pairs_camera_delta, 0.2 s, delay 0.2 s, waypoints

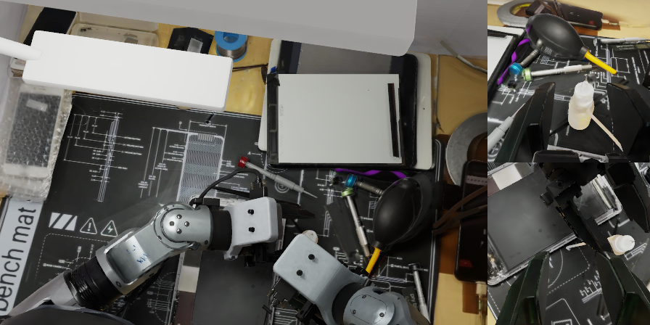R 65 136 723, -44 -12 89, 63 -75 21, 34. L 80 92 765, 95 8 30, 1 96 -29, 41. Camera 819, 0 -27 -96

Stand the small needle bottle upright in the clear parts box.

R: position x=+1 y=+0 z=+0 rotation rx=+0.1 ry=+0.0 rz=+0.1 grip=-1 | L: position x=+6 y=+4 z=+5 rotation rx=+0.0 ry=-0.4 rz=+0.1 grip=-35
